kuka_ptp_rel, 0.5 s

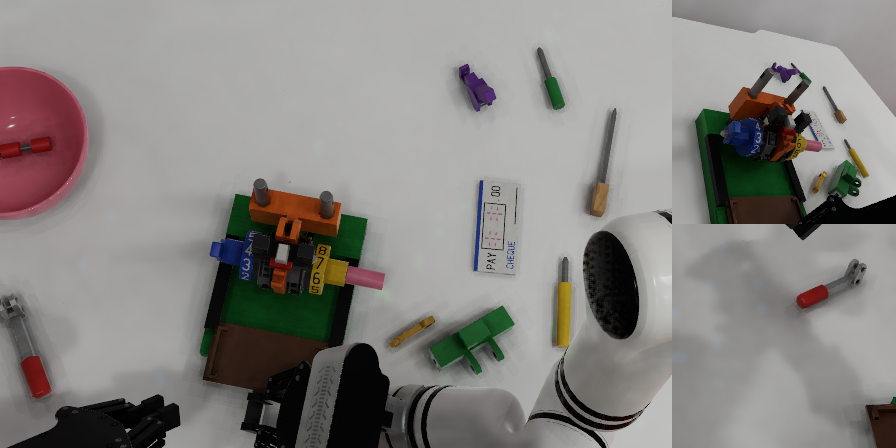R joints 83 112 -39 85 -48 -45 -24, 245 65 41, 20 68 -71, 96 -28 0, 22. L joints -56 -67 49 -104 95 67 -22, 233 134 172, 36 -77 -53, -48 -64 60, 15. Camera 102 9 1035, 30 -3 -95, -9 -100 0

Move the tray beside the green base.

R: PTP_REL {A1 0.04, A2 0.15, A3 0.00, A4 0.04, A5 1.18, A6 -0.47, A7 -0.48}
R: GRIP(0.0)
L: GRIP(14.3)
